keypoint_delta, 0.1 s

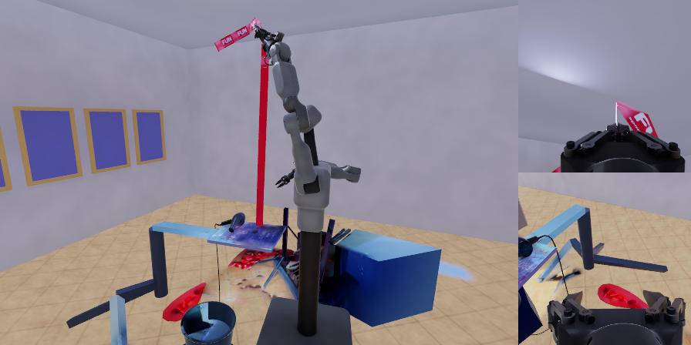R 142 546 2081, -81 57 -8, -10 -1 99, 89. L -30 -474 1559, -47 -65 60, 79 0 61, 2. Camera 738, 0 21 98, 100 0 0

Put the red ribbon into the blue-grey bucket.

L499500497497500498504500504
